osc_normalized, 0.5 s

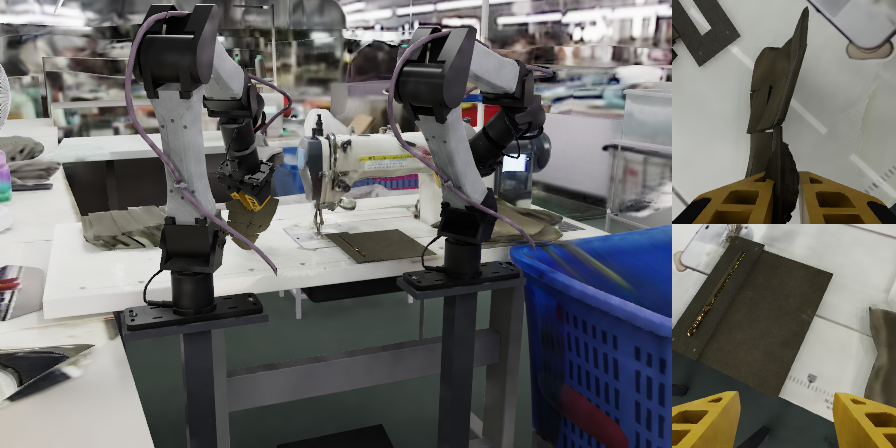R 171 -295 152, 64 30 -70, 40 -92 -4, 46. L 281 70 110, 36 -23 -91, -70 -71 -9, 9. Camera -964 352 418, 91 -33 -27, -34 -94 0

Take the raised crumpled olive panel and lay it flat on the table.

[-0.067, -0.269, -0.173, 0.009, 0.008, -0.129, 0.01, -0.169, -0.086, -0.203, -0.033, -0.236, 0.085, 1.00]
